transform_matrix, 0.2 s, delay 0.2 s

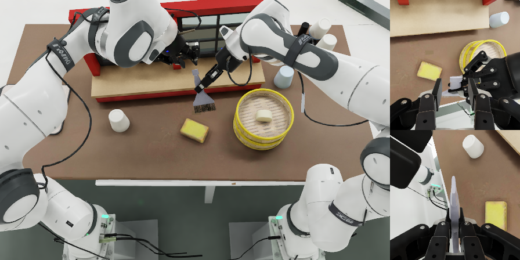R 367 -29 295, -32 65 -69, 75 -26 -60, 11. L 407 3 380, 16 -37 -91, -4 -93 37, 39. Camera -175 -22 1135, 42 1 -91, 0 -100 -1
right matrix: 0.573 0.752 -0.324 0.367 0.711 -0.261 0.652 -0.029 0.406 -0.605 -0.685 0.295; gripper: 0.011
left matrix: 0.986 -0.035 0.164 0.407 0.029 -0.927 -0.373 0.003 0.165 0.373 -0.913 0.380; gripper: 0.039

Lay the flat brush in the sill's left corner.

right matrix: 0.574 0.752 -0.324 0.366 0.712 -0.262 0.652 -0.029 0.405 -0.605 -0.686 0.294; gripper: 0.000
left matrix: 0.986 -0.051 0.158 0.397 0.008 -0.936 -0.352 -0.015 0.166 0.349 -0.922 0.337
